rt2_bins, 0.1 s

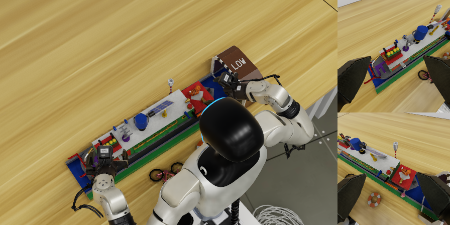R 229 -167 213, 73 42 -54, 49 -87 -1, 80. L 256 192 214, 68 -51 -53, -60 -80 1, 80. Camera -308 417 1554, 37 -29 -88, -62 -79 0

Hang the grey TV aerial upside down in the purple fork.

0 128 128 128 128 128 128 0 129 119 122 123 121 140 130
